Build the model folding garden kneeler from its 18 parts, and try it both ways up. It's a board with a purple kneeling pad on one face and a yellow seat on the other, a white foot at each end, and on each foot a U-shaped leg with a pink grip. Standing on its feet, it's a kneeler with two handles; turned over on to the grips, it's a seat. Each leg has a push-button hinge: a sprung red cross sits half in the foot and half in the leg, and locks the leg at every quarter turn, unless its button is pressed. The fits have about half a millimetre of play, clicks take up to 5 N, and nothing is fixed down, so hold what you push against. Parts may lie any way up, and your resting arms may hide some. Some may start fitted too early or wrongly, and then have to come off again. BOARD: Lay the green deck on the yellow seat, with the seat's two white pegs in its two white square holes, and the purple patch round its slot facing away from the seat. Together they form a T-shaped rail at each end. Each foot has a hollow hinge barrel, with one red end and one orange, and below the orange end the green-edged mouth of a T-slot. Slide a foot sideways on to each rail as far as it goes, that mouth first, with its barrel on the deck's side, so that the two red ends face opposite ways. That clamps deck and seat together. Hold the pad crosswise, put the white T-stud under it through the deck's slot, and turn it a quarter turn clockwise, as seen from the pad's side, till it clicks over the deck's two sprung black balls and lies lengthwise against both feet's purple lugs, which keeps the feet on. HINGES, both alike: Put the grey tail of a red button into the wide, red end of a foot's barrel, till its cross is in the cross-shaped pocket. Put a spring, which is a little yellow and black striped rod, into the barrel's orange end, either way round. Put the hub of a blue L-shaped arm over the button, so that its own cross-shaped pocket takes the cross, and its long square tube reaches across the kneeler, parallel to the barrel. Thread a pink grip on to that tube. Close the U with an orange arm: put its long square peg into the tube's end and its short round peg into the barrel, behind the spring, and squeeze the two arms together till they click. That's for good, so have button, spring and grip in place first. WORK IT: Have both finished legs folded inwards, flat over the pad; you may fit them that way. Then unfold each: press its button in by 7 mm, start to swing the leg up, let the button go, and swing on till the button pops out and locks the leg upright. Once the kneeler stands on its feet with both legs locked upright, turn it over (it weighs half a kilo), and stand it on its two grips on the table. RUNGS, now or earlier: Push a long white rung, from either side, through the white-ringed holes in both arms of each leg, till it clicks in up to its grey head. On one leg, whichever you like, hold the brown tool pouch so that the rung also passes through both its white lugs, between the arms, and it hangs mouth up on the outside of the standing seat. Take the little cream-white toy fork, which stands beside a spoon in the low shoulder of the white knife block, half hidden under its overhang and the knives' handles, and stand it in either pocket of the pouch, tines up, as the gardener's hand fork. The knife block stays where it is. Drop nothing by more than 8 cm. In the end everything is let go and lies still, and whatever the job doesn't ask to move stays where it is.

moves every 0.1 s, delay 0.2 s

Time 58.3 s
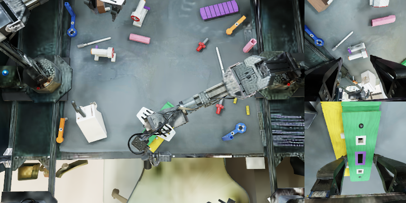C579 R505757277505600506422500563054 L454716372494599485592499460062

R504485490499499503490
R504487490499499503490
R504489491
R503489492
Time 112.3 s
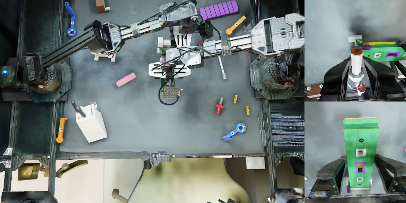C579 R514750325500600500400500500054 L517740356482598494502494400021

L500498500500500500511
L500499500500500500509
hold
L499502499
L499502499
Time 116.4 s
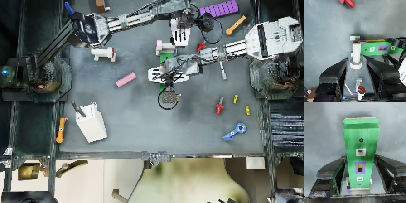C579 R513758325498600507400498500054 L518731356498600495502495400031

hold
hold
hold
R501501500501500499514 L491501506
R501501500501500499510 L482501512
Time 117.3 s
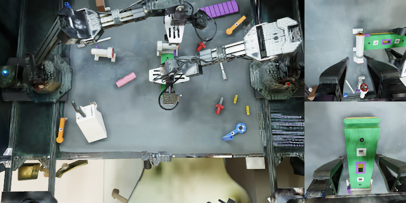C579 R514759325499600508400499499062 L512731360498600495502495400031

L475502516
L472503517
L467503520
L475503518
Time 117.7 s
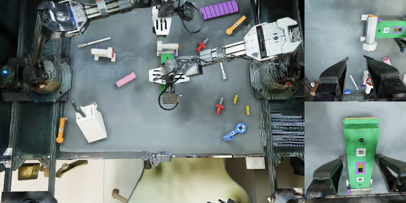C579 R514759325499600508400499499062 L501731366498600495502495400031

R500495500 L474504518
R500491500 L471505517
R500488500 L466505519
R499487499 L474504517
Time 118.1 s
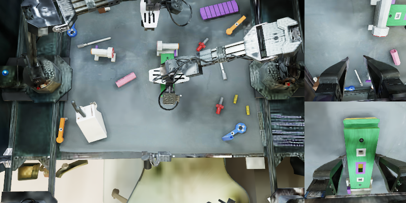C579 R514759325499600508400499500062 L491731373499600495502495400031

R497479499500502502500 L473505516499497501514
R496471498500504502500 L470505515499495501514
R495472498500504502500 L476505512498496501507
R495478499500509503500 L482506505497490501500
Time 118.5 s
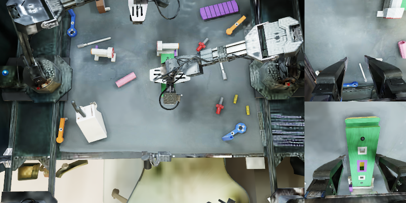C579 R516757325501600508400501501062 L480730379499600495504495400040

R495483499500516504500 L488507495496484501500
R495486500499520505500 L489506491495479502500
R494487501499522505500 L490506489495478502500
R494488502499522505500 L490506490495477502500
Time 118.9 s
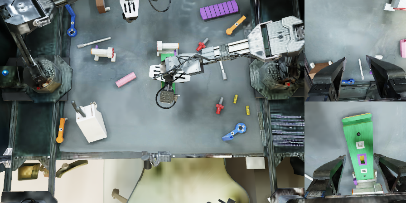C579 R516753325502600509401501516062 L474730380500600493518493402044

R495488503500523504500 L490505490494477502500
R495488504500523504500 L491505490494477502500
R495488505500523504500 L490506490495477502500
R494488506500523505500 L491506490495477502500
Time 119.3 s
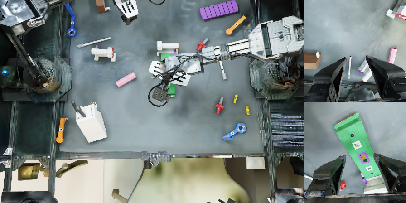C579 R516752324502600508409498542062 L471730377502599488545489411044

R494488506499523505500 L491506490494478502500
R495488506499523505500 L491506490494478502500
R494487505499523505500 L490507490494477502500
R494487506500523505500 L490506490495477502500
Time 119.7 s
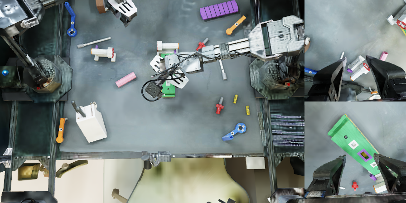C579 R516751325502600508425496566062 L467730374506599485568485428044

R494488506500523505500 L490507490495477502500
R494487506500523505500 L491507490494477502500
R494487506500523505500 L491507490494477502500
R494486506500523505500 L490507490494477502500
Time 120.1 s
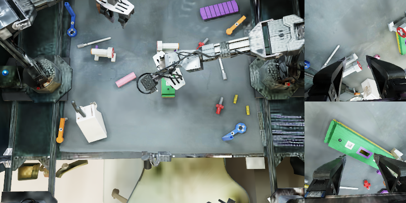C579 R516751326502600508447494585062 L464729370511598483585482451044

R493486506500523505500 L490507490494477502500
R494486506500523505500 L490508490494477502500
R494486506499524505500 L490508490494477503500
R494487506499524505500 L490508490494478503500
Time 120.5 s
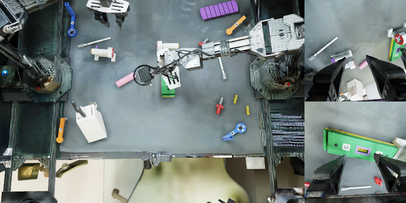C579 R515750326502600508473493596062 L461729367516597482596480478044

R494487506500523505500 L490508490494478503500
R494487506500523505500 L490508490494477502500
R494487507500523505500 L490508490493477502500
R494486507500523505500 L491508490493477503500
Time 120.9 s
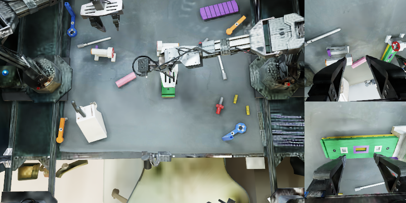C579 R515750327503600507502493600062 L458729364521596482598480506044

R494486507500523504500 L490509491493477503500
R494486506500523505500 L491509490494478503500
R494487506500523505500 L490509490494477503500
R495487507500523505500 L490509490493477503500
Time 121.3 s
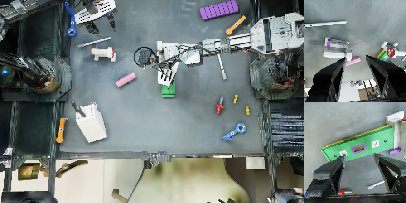C579 R515749328503600507531492595062 L455728361526595484592480535044

R495487507500524504500 L490509490493477503500
R495487507500523504500 L490510490493477503500
R495487507500523504500 L489510490493477503500
R495487507501523505500 L490510490492478503500
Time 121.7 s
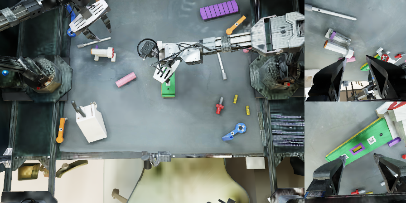C579 R515748329503600506557493582062 L452728358531594488578482560044

R494486507501523505500 L490510490493478504500
R495487506500523505500 L490510491493478504500
R495488507500523504500 L489510490493478504500
R496488508500523504500 L490511489493478504500
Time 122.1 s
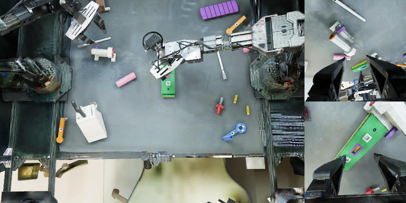C579 R514747330503600506578494562062 L449727356534594492557486581044

R496488508501523504500 L490511488493479504500
R495487507501523504500 L490511488493479504500
R496488507501523504500 L489511488492479504500
R495488508500523504500 L493517490493483504500
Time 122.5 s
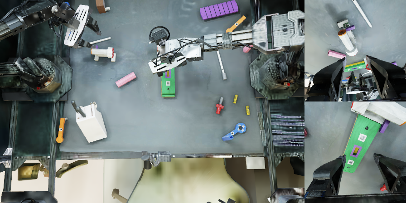C579 R514746331503600505593495537062 L445727353536593498531490595044

R495487508500522504500 L497522491494487504500
R496489507501515504500 L499520493495493505500
R496492506501511504500 L500519494496498505500
R496496506501509503500 L501519495496500505500
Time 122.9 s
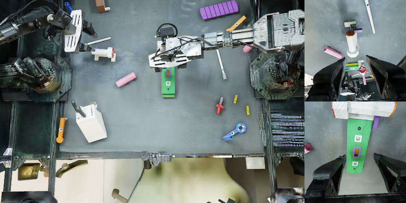C579 R514746332503600505599496511062 L444729351537593502510494599044

R497499505501509502500 L502519496496500504500
R499502505501506502500 L501518496496500505500
R499504506501503501500 L500515496496500505500
R500504505 L499513495496501505500
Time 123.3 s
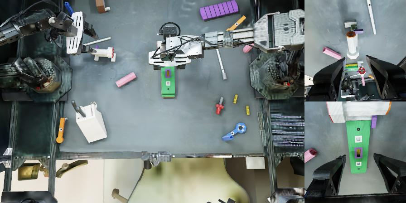C579 R513746333501600505600499501062 L444731351538593502509494599044

R500505506 L499513495496501505500
R501506505 L498514495496501505500
R501505505 L498514495496501505500
R502504505 L499509497497500504500
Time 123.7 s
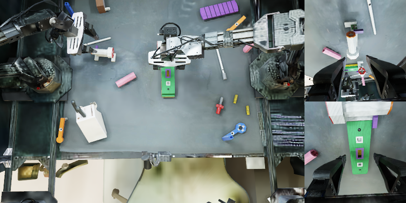C579 R512746333500600505600500499062 L445732351537593502509494599044

R502503505 L500505498
R502503505 L499503499
R501501505
R501502505
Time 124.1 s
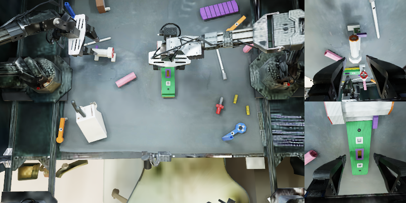C579 R513747333500600505600500499062 L444734350534594499509498600044

R501501504
R501501503
hold
hold
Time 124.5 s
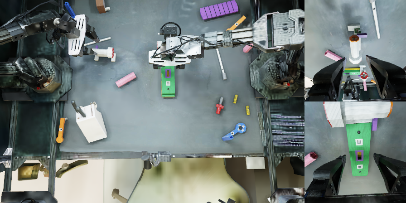C579 R513747334500600505600500499062 L444735350533594499510498600044

hold
L501504499
L503508499
L504514499500499500500
L505517498
L504515497499499500500
